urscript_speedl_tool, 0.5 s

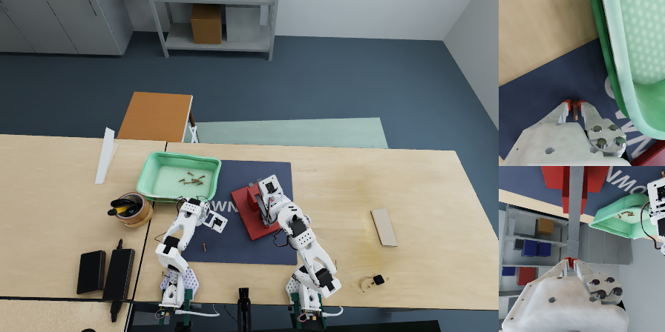R 55 671 305, -42 53 74, -86 2 -50, 0. L -141 856 307, -1 100 4, 43 -4 90, 9. Camera 871, 2 85 52, 100 -2 0

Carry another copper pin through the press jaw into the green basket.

speedl(in_tool([0.000, 0.000, 0.000, 0.00, 0.00, 0.00]), a=5) # right
rq_move(255) # right
speedl(in_tool([-0.010, -0.002, -0.031, 0.07, -0.01, 0.05]), a=5) # left
rq_move(255) # left
